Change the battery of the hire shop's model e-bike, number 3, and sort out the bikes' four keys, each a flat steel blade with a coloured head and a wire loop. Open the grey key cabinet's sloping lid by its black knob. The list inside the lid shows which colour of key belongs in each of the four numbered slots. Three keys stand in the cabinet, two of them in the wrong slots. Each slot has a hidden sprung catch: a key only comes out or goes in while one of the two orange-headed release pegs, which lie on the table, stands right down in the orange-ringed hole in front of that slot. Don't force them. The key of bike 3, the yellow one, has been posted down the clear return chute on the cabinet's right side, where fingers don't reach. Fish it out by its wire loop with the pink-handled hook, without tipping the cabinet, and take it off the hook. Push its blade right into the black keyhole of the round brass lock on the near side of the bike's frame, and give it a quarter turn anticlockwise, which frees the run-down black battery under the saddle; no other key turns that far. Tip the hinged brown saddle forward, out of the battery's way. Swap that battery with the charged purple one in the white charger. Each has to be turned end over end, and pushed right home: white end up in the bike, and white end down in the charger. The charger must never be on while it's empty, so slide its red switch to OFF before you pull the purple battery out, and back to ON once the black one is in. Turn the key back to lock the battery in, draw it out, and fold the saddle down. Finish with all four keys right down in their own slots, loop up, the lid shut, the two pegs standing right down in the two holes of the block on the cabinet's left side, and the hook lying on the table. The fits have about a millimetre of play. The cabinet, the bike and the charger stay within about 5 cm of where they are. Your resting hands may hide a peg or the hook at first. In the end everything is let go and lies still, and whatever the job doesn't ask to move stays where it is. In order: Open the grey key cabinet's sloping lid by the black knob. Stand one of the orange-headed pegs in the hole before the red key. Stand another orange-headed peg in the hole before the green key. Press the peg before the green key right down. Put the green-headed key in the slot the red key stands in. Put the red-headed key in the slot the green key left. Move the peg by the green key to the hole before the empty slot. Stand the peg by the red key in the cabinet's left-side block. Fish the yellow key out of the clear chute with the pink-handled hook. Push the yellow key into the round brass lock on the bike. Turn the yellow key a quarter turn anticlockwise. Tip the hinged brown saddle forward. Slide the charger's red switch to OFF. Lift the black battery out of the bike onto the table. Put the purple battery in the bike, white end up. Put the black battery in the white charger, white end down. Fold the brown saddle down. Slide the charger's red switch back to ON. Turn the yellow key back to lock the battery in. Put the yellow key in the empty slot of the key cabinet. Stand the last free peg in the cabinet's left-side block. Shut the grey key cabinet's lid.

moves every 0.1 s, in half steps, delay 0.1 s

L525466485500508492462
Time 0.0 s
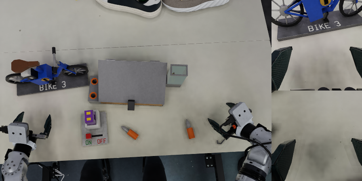C574 R570703289449561561578503562082e567668224 L423696285508536593600503491082e432681200

L550432470503516486462
L574410468501522482476
L585406476499524482495
L585426490495520488500
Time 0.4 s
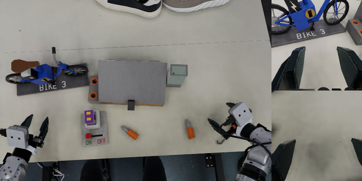C574 R570703289449561561578503562082e567668224 L431685281518534592598496482044e431679199

L582448500490518494500
L574468504488514497500
L574486510486512499500e478492569
L577500516486512501500e479484561
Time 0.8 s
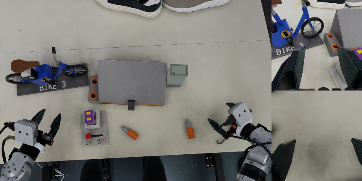C574 R570703289449561561578503562082e567668224 L444673283527534590596492474044e428680211

L579506522486512501500
L583506528490508499500
L583516526490506501500
L581518524490502503500e511492565
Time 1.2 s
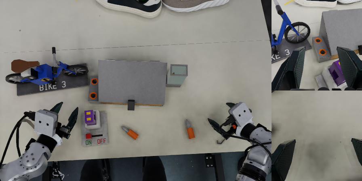C574 R570703289449561561578503562082e567668224 L457671287531538587595494469044e426677223

L583522522490500503500e521496563
L583524518490498503500
L581526518492498504500
L579530512494496508500
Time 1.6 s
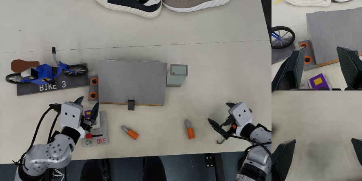C574 R570703289449561561578503562082e567668224 L472673292530541586595495469044e430678234

L575534512497492510500
L574532510500492508500
L566540505502490508500
L562546499504492508500
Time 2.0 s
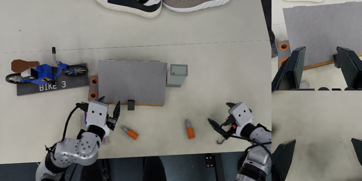C574 R570703289449561561578503562082e567668224 L486679293527544586596496472044e442682240

L554546495504492508500
L538530496504496506500
L524528495506496504500
L518530493
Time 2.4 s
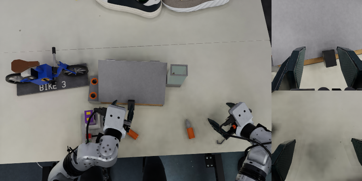C574 R570703289449561561578503562082e567668224 L493686292520544587597500477044e449685238

L516530493
L516522495
L512518495504500500500
L512514495
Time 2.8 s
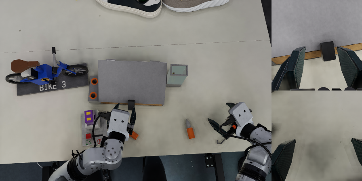C574 R570703289449561561578503562082e567668224 L495692291519543588598501479044e449687234

L512512495504500498500
L510512497
L510512497
L510510497504500500500
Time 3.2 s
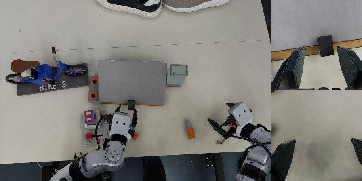C574 R570703289449561561578503562082e567668224 L496695290518543589598501480044e449687232

L510506497
L508500498
L508496498
L508496498
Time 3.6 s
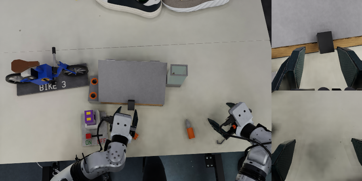C574 R570703289449561561578503562082e567668224 L496697290517542589598501480044e449688231

L508496498
L508496498
L506496500
L504496500
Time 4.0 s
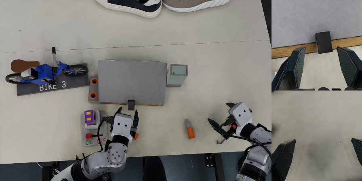C574 R570703289449561561578503562082e567668224 L497696290518541589598501480044e449688231

hold
hold
hold
R485492475508510504460 L502508508500496500500
R472484451516520509460 L505516516500490500500
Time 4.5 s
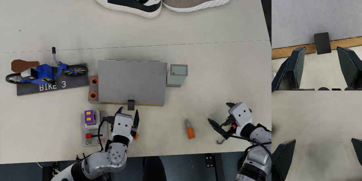C574 R570704288450561561579503561075e567668223 L497696290518541589598501480044e450688232

R470470462520516509474 L503518516500488500500
R463456474520518507493 L503518516500488500500
R458458468514524505500 L501518516500488500500
R452468458508524506500 L503518516500488498500
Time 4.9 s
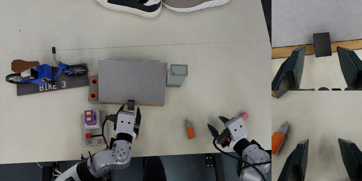C574 R564703280455555571586504552043e564671208 L498699292513541590599501486044e453688232

R448472461506526500500 L501510510500492500500
R444486459502528496500 L500504506
R450496459498526498500
R456508462496526494500 L500500500502500500460
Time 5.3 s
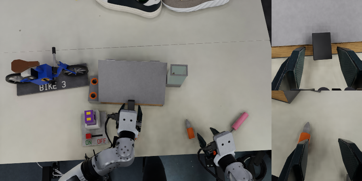C574 R555700272467553578593504537043e556673194 L499701294509542591599500490044e455688232

R458528456494530492500 L500500500502500500460
R466532460492522494500 L500500500500500500470
R479516481496510494500 L498500500500500500478
R490504494 L498502500500500500477
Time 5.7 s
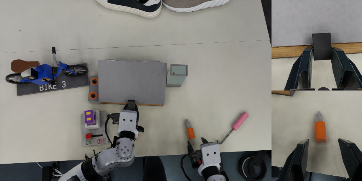C574 R549703266481555581598502522043e547673186 L499701294509541591600501490023e455688232

R494504494 L498500500500500500477
R496504492
R496504492 L498488494
R496504494 L499476488
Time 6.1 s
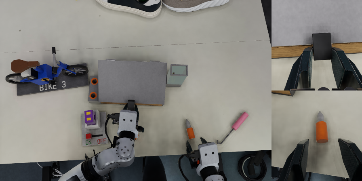C574 R549703265482556581598501521043e547673186 L499701294509541591600501490023e455688232

R498504496 L501464484
R498504498 L503456484
Re508490496 L505450486
Re510490499 L505446488
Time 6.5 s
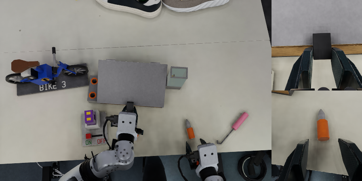C574 R549704265482557581598501521043e546673185 L498696291507542590600502491022e455688232

L506458494504502496514
L508472498504502496514
L508484502502502496512
hold
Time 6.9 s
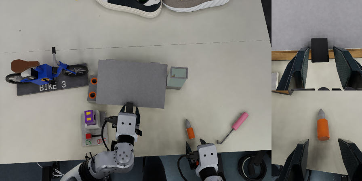C574 R548704265482557581598501521043e547672185 L498690290509541591600501490034e457688233

hold
hold
hold
hold
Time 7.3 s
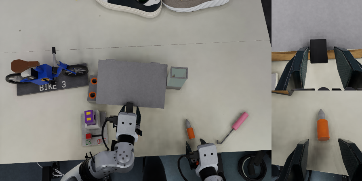C574 R548704265482556581598501521043e547672185 L498690290509541591599500490035e457688233

hold
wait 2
L500522500
L500542500
L499540518e495504488
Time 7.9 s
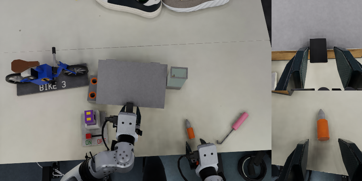C574 R548704265482556581598501521043e547672185 L499692290509541591599500490035e457688233

L498522536e504498504
L497482522508510500500
L492448504518518499500
L494420494526528493500
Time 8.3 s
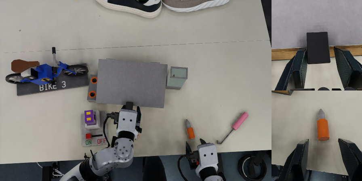C574 R548704265482556581598501521043e548672185 L499696293513542590599501485035e455688233

Re510490499 L498414494528532491500
Re510488499 L498412502527536489500
L500410506527536489500
L499412512525536487500
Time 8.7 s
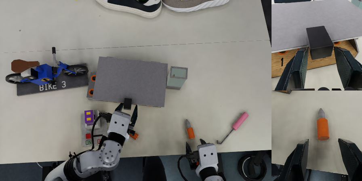C574 R548704265482557580598501521043e549671185 L498683292533528590594502465035e446685235

L495418516525536487500
L497418526521532485500
L496414536521528483500
L494436532515516487500
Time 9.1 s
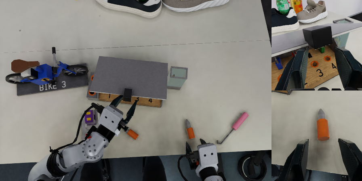C574 R548704265482556581598501521043e549671185 L499669294554514583583502445035e437679240

L490446544506504492500
L491442556502494496500
Re510488499 L491446558502492498500
Re512488499 L489458566500490498500
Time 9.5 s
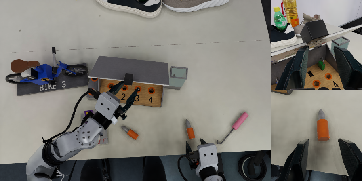C574 R548704265482556581598501521043e549670185 L500659300560508580580501440035e437674246

L488462575500490498500
L486468573498488498500
L484478577498488500500
L484482585500488500500
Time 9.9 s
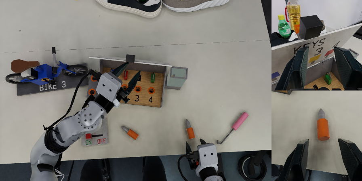C574 R548704265482557580598501521043e550669185 L501653310558508581581500442035e441669253

L484486569500488500500
L483492553500490498500
L486494543502492498500
L486492535502492500500
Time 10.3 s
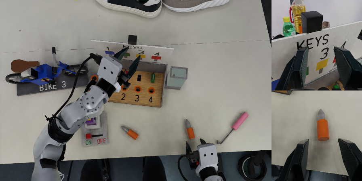C574 R548704265482556581598501521043e550669185 L501652320556509583583499444035e444666257

Re508490498 L487492523502492500500
Re508490498 L473492487502494500500
L458490456502494500500
L457488444
